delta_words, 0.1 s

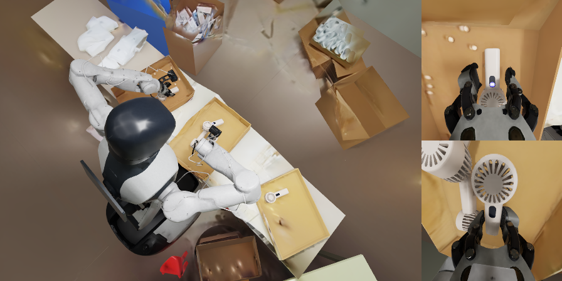R -24 1380 388, -1 93 36, 80 22 -56, 36. L -256 1380 753, 39 87 30, 54 4 -84, 55. Camera 1423, 0 96 29, 100 0 0

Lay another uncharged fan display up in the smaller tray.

R right 3 up 49 tipaway 0 close 19 L right 6 up 40 near 2 tipright 1 open 1
